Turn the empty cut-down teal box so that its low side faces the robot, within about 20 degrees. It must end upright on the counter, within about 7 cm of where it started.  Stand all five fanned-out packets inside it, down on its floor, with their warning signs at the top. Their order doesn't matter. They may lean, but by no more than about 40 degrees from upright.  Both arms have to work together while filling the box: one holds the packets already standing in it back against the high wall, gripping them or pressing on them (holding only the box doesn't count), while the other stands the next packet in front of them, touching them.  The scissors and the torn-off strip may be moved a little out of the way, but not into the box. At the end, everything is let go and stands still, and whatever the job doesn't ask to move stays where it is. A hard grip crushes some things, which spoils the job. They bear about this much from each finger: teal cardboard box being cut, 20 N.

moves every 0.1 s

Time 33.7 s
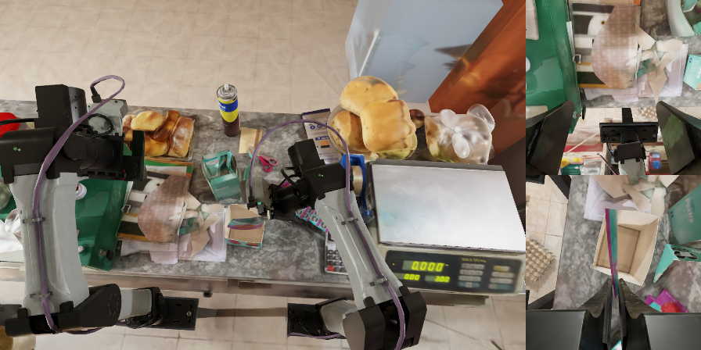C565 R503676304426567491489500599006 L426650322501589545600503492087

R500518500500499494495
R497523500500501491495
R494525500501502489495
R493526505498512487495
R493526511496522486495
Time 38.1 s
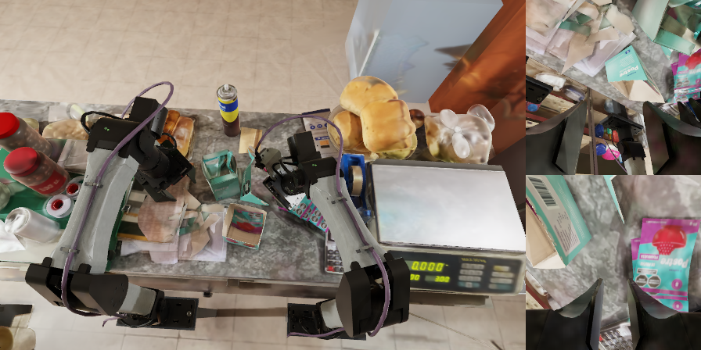C565 R517694324459589520564512576026 L456671319509599510570487571058

R514511557504542486500 L556532493480459483494
R511516558505542486506 L563533495481460483491
R509519557506542486505 L568534496481461483494
R507524557506542486507 L564532498481461483491
R507527557507543485500 L557529500481461483494
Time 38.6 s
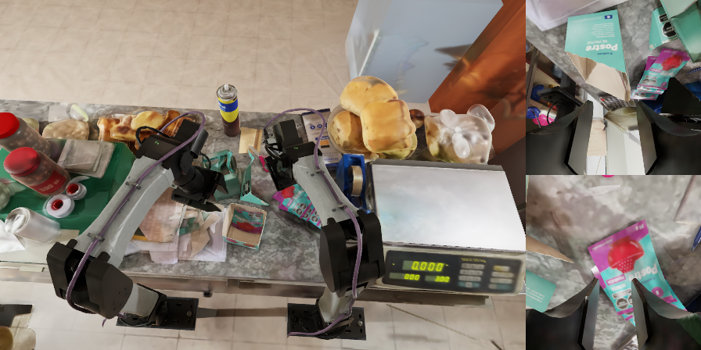C565 R520706341490595530593498537035 L479684316524597497531495595044

R505515543507532489500 L542524502486470487500
R504502528508520493500 L531521502491480491500
R503490515507510496500 L520513502495489494500
R501486514507505498500 L512508500496494496500
R499486513506503498500 L507504499496496497500
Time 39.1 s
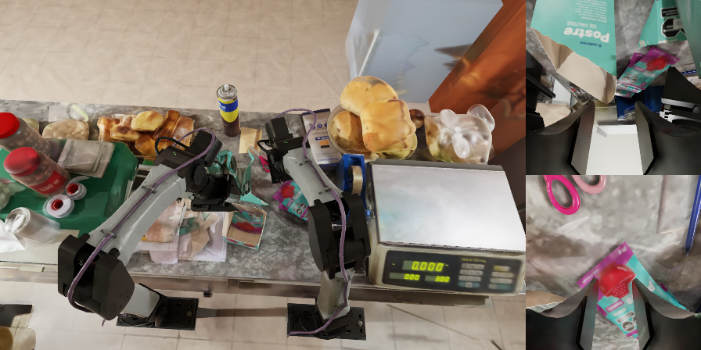C565 R522711347504595532598490516036 L488689318533595498511498599042

R498487513506502498500 L505504496495498497500
R498489510505501499500 L504505494494499498500
R499495504 L504505493494500498500
R500498501 L503505493495500499500
L501503494496500499500
